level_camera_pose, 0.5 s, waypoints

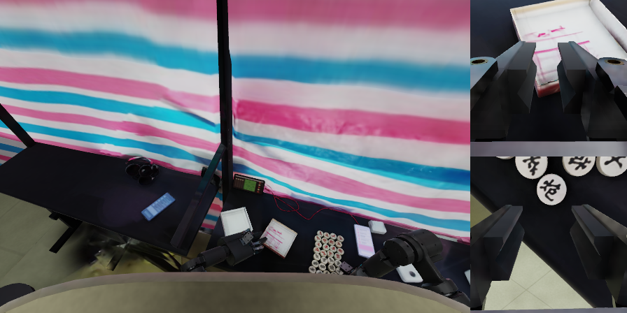R 381 832 180, -1 100 0, 85 1 52, 36. L 107 821 356, 69 55 48, 57 0 -82, 16. Base. Camera 883, 0 71 71, 100 0 0
R595708295499600500585501552036 L527705339569555548557500418016 B500500500

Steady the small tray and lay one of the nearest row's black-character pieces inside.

R596711295501600500582500557035 L527706339569554548557500418016
